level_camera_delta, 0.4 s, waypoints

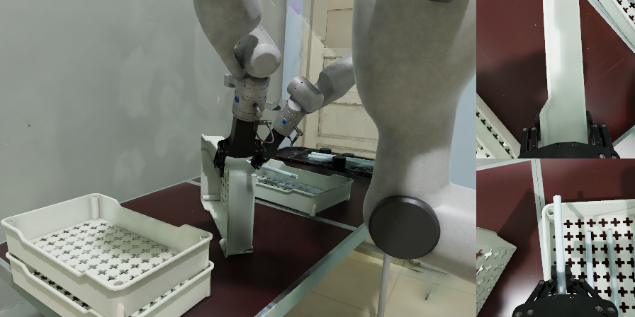R 54 315 1080, -47 83 31, 68 12 72, 10. L -2 229 762, -14 91 40, 97 4 25, 57. Camera 411, 0 26 96, 100 0 0

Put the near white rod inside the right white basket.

R542562492504505485490 L500500500500500500459
